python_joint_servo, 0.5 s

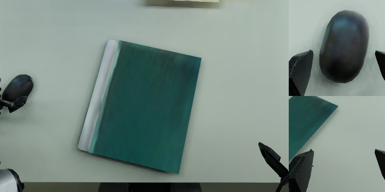R joints 21 -39 -69 -47 28 74 74, 165 -274 182, 72 36 -60, 39 -92 -9, 80. L joints -28 61 9 44 -3 30 -60, 292 391 30, 54 -18 -82, -29 -96 2, 80. Camera 144 10 702, 21 0 -98, 1 -100 0
right.servo_j([0.371, -0.673, -1.205, -0.823, 0.481, 1.297, 1.285])
right.gripper.move(0.080)
left.servo_j([-0.483, 1.068, 0.157, 0.771, -0.054, 0.518, -1.054])
left.gripper.move(0.080)

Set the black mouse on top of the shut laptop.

left.servo_j([-0.536, 1.036, 0.131, 0.845, -0.031, 0.470, -1.037])
